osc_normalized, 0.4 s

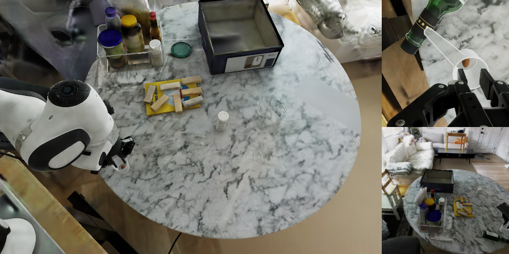R 351 -70 66, -1 -2 -100, 95 -31 -1, 24. Camera 300 -388 774, 35 29 -89, 64 -77 1

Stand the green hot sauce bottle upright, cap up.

[0.004, 0.063, 0.123, 0.048, 0.004, 0.372, -0.45]
